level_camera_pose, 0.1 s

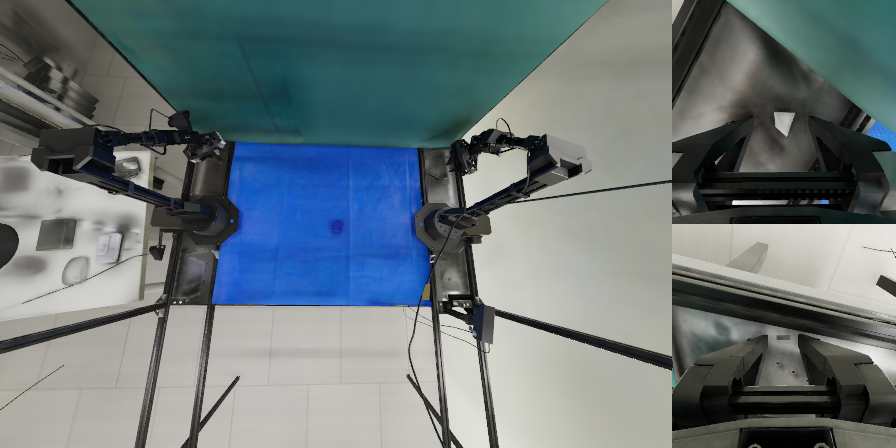R 575 775 439, 0 100 0, 23 0 -97, 25. L -493 769 480, -4 94 34, 84 -15 52, 48. Camera 786, 5 98 20, 100 -5 0
R644694360500600500523500403025 L377692370496594534584485552048

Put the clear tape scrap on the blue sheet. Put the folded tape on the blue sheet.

R644693360500600500523500403018 L377692370496594534584485552041
